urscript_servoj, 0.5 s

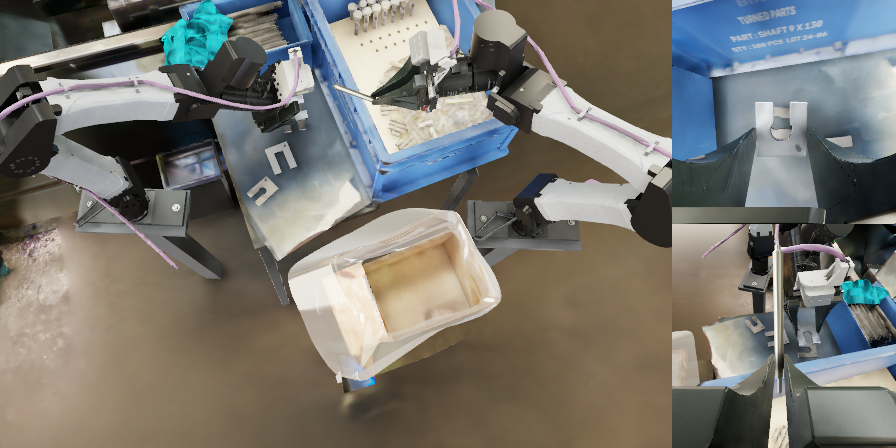R joints 46 62 42 8 -51 -16, 134 -80 251, -13 98 -13, 98 15 12, 8. L joints -57 80 44 -6 7 16, 190 86 96, 30 -69 -66, -95 -29 -13, 50. Camera -294 -30 1024, 26 1 -97, 4 -100 0
servoj([0.8069, 1.0799, 0.7388, 0.1340, -0.8852, -0.2828]) # right
rq_move(230) # right
servoj([-0.9970, 1.3896, 0.7748, -0.1088, 0.1233, 0.2738]) # left
rq_move(109) # left

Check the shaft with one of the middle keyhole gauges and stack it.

rq_move(255) # right
servoj([-0.9194, 1.3446, 0.9793, -0.2701, 0.4586, 0.7382]) # left
rq_move(235) # left
